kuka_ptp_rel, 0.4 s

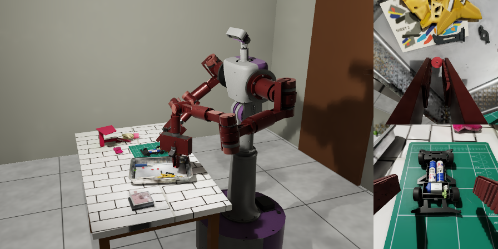R joints 145 -77 -145 -115 10 106 58, 458 -115 59, 73 0 -69, -1 -100 0, 91. L joints -2 69 6 -98 -85 83 -118, 458 159 48, 0 1 -100, 64 -77 0, 12. Camera 956 1676 847, -32 -88 -34, -94 34 0

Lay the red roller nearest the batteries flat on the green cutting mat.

R: PTP_REL {A1 -0.28, A2 -1.65, A3 3.75, A4 -0.63, A5 -0.64, A6 2.37, A7 -3.68}
R: GRIP(92.0)
L: PTP_REL {A1 -1.48, A2 0.00, A3 -1.17, A4 -0.33, A5 -1.59, A6 1.46, A7 -0.09}
L: GRIP(7.5)
